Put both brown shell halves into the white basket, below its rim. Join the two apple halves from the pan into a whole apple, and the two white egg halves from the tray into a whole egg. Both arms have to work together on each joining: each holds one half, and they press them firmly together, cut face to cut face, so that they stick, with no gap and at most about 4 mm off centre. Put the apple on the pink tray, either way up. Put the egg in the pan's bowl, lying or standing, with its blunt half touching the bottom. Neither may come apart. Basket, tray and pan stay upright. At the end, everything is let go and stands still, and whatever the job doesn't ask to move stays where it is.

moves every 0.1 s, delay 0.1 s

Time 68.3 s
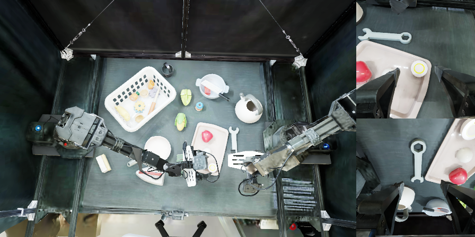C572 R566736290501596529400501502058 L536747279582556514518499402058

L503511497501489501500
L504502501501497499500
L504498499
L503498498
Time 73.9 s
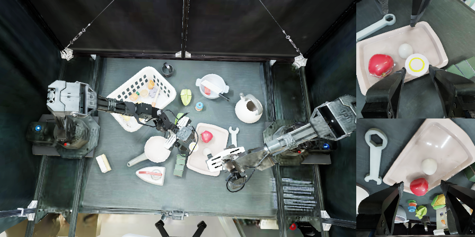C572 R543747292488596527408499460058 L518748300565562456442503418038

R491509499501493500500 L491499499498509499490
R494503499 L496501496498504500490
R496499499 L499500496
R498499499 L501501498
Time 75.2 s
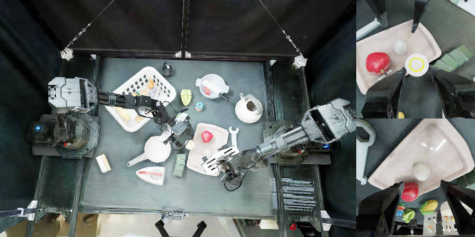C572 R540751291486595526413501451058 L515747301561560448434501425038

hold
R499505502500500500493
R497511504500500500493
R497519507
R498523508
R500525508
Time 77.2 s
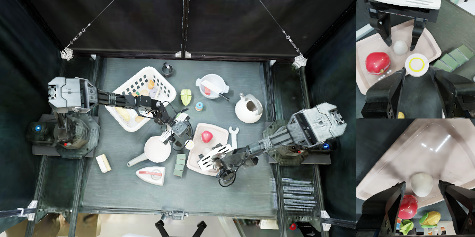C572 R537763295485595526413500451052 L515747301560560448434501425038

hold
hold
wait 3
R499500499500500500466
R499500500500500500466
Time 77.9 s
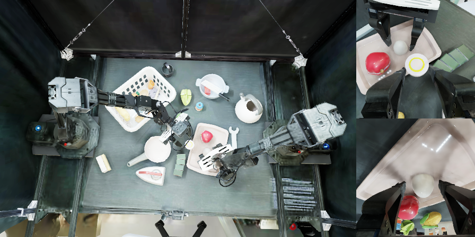C572 R537764296486595526413500451046 L515747301560560448434501425038

R499500499500500500479
R499499499500500500485
R499499500500500500485
R499499500500500500485
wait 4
R499498499
R498498499
R499489499
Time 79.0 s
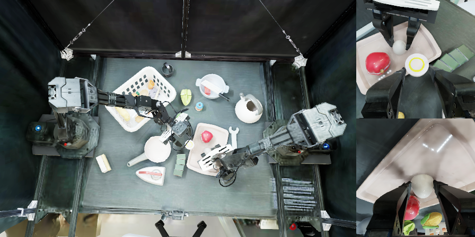C572 R537764296486595527412501452034 L515747301560560448434501425038

R499481500
R496465498499497501490
R493453496498494503490
R482441492497485505490
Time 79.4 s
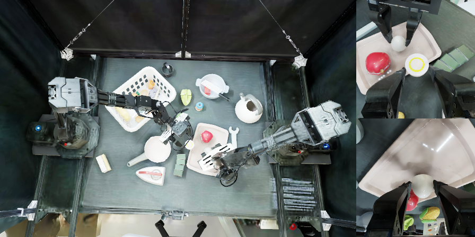C572 R537759295487596527413502450034 L515747301560560448434501425038

R473436489497478506490
R463449499498478504490
R458465510500481501490
R468484514500490499490
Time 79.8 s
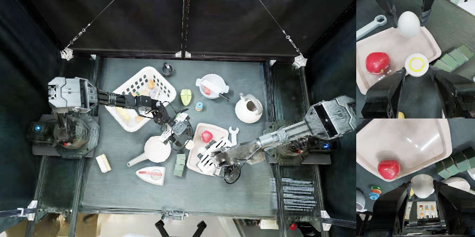C572 R527739293477595519431498428034 L515747301560560448434501425038

R482496511501496498490
R492500504
R496500500
R498499499
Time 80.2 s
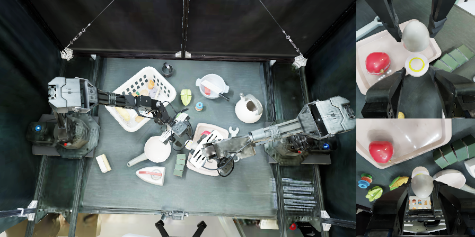C572 R521737297477596519435499424034 L515747301560560448434501425038

hold
hold
hold
R499498500
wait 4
R497503502
R495506505
R492510509
R490512512500500501490
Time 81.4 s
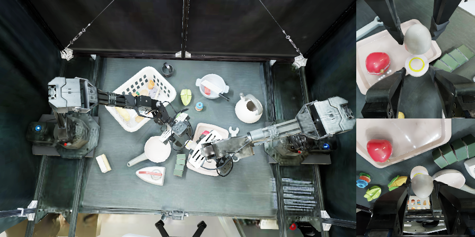C572 R520737297477596519436500423034 L515747301560560448434501425038

R490512511
R491510509
R495507506
R498503504
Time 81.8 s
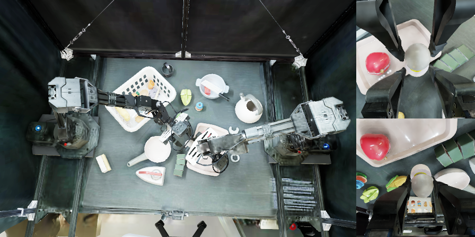C572 R517741300477595518436499423034 L515747301560560448434501425038

R499501502
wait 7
R500501500
R500501500
R500503501
R500504501
R501507501
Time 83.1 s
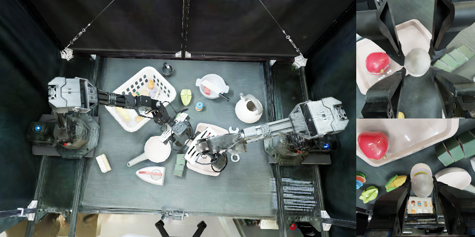C572 R516742301476595518436499423034 L515747301560560448434501425038

R502509501
R502511500
R502512500
R502513500 L501497500
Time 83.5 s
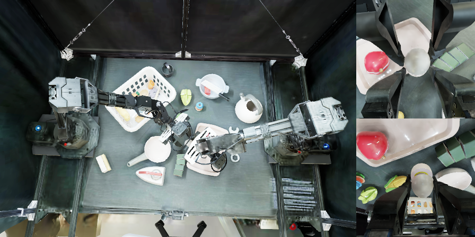C572 R516743301476595518436499423034 L515748301560561448433501425038

R502513501 L501497500
R503513501 L501497500
R503514500 L502496500
R503512500 L503496501
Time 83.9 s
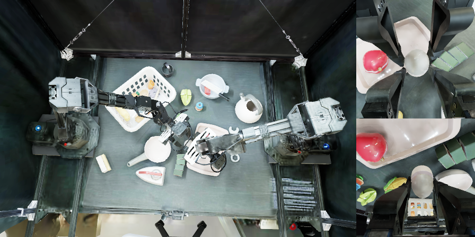C572 R515745301475595518436498423034 L514749301560561448434501425038

R502508501 L503496501
R503507501 L502496500
R503506501 L502496500
R503503501 L502496500
R503501501 L502496500
R503500501 L502496500
R503500501 L502496500
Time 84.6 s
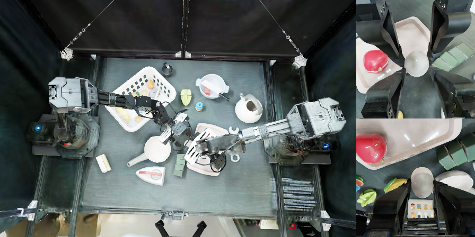C572 R515745301476595518436498423034 L514749301560561448434501425038

R502500501 L502497500
L501497500
L501498500
L501498500
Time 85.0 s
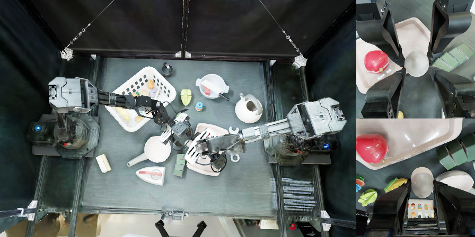C572 R516745301476595518436499423034 L515748301560561448434501425038

L501498500
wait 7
R501502500
R501502500 L500499500500500500516
R501502500 L500499500500500500516
R501502500 L499500500500500500512
R501501501 L496508499
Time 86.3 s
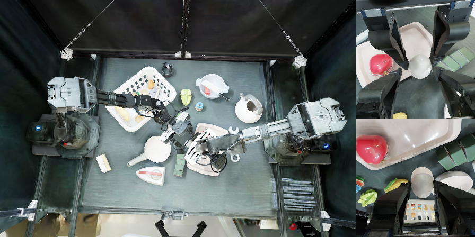C572 R516745301476595518436498423034 L516746302562559448434502425051

R501501501 L495508499
R501501501 L495507498
R501501501 L496507498
R501501501 L496507499
R501501501 L496507499
L494504502
L491501505
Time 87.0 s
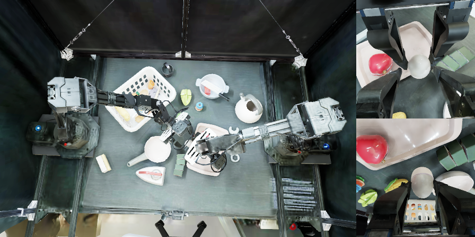C572 R516745301476595518436499423034 L515746302561559448434502425052

L486494511
L482488517
R495500497499499500490 L475481528
R489499498500497500490 L468478533
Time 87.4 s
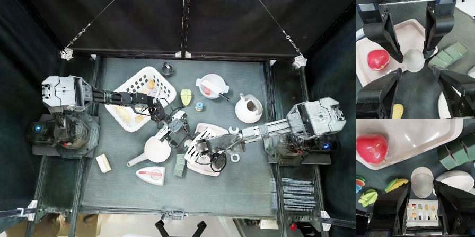C572 R516745301476595518436499424034 L511744304560560447433501426052

R464493496500492501490 L474474545
R443487494500487502490 L483473553
R430484493500485503490 L492473559
R427485493500484504490 L498470560
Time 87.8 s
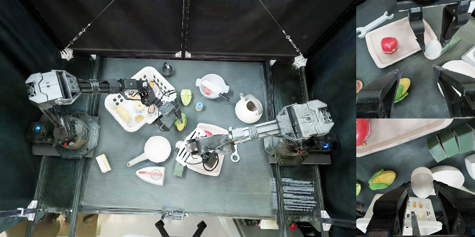C572 R504744300475595516446500416034 L503736318560560447434500425052

R437499493500484502490 L500479544
R450512494500485499490 L501489527
R470523497500491499490 L502498512
R485526499499497500490 L502500507
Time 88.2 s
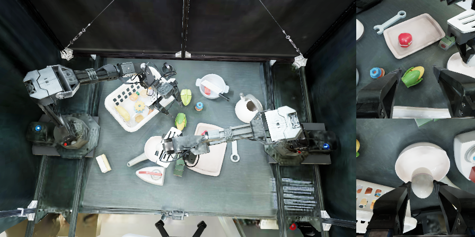C572 R484748298473596512463501407034 L502728331561560448434502425052

R492521499 L502502506
R494516498 L502502506
R497510499 L502502506
R499506500 L502502506
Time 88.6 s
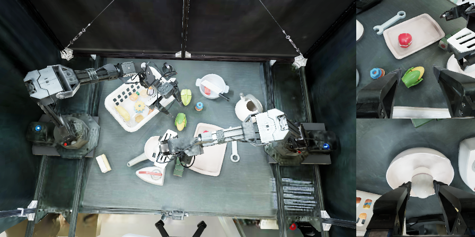C572 R482756297473596510465500406034 L503728331560560447433502426052

L501501505
L500501503
L500500502
hold
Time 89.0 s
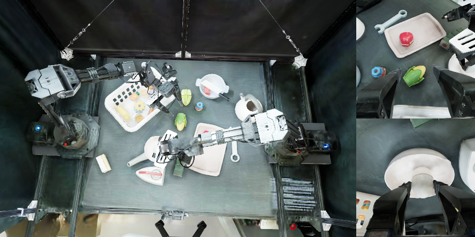C572 R481757297472596510465500406034 L503728332560560448434501425052

hold
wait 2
R501500500500500500519
R501500500500500500519
R500499500500500500514
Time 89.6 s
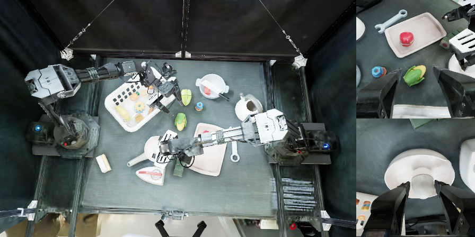C572 R482758297473596510465500406044 L503728332561560448434502425052

R499497500
R498496500
R498496500
R498496500
R498496500
R498498500
R500494500
R501489499
R503479498
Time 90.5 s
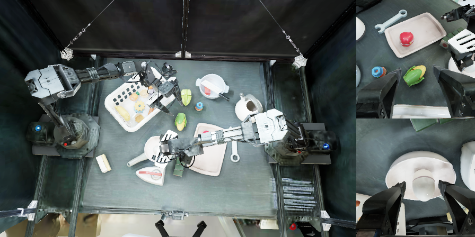C572 R482758297473596511464500407051 L503728332560560448434501425052

R504470497
R504455496
R504445495
R503441495
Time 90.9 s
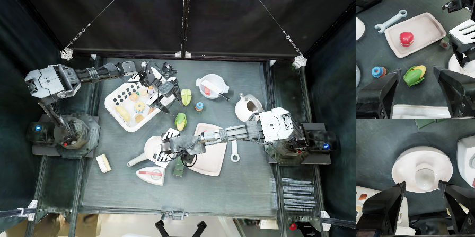C572 R484750298474596511463501407051 L503728332560560448434501425052

R503444494
R502462494
R501477493
R500488494
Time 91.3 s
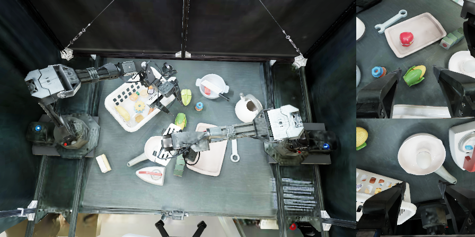C572 R485736298474596511463501407051 L503728332560560448434501425052

R500491494
R499490494500498502500
R499490494500498502500
R499493496
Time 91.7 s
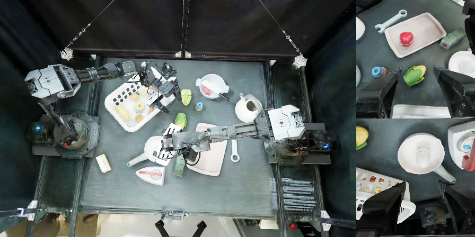C572 R485734297474596511463500407051 L503728332560560448434501425052

R499497498
R499498499
hold
hold
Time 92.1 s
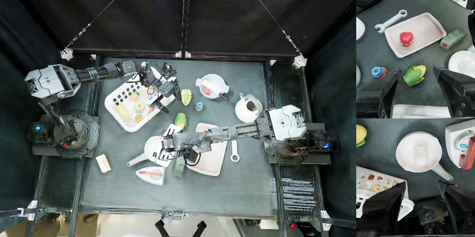C572 R485733296473596510464500407051 L503728332560560448434501425052

hold
hold
hold
hold
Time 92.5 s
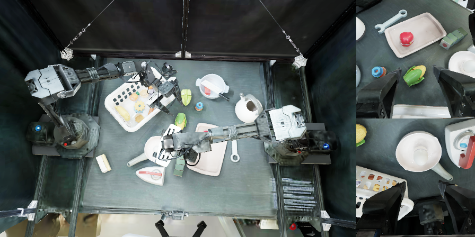C572 R485733296472596510464500407051 L503728332560560448434501425052

hold
hold
hold
hold
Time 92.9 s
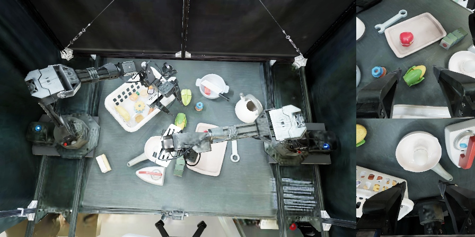C572 R485733296473596510464500407051 L503728332560560448434501425052

hold
hold
hold
hold
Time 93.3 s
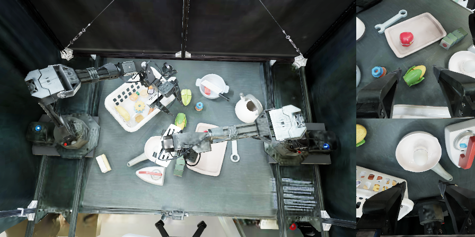C572 R485733296473596510464500407051 L503728332560560448434501425052

done
